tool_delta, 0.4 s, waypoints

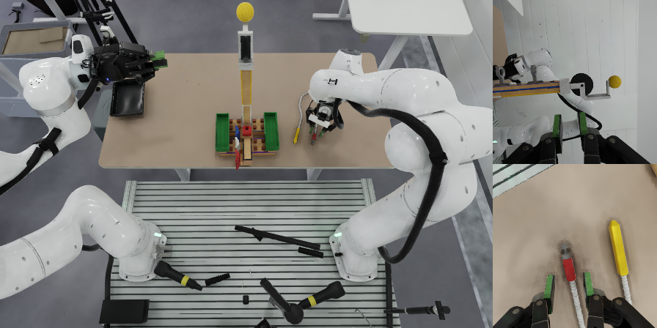R 279 1018 600, -14 94 -31, -90 1 44, 34. L -232 590 574, 98 -2 19, -1 -100 -1, 20. Camera 1043, -1 91 41, 100 1 0

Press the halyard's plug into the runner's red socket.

R500501512499500500466 L500500500500500500499
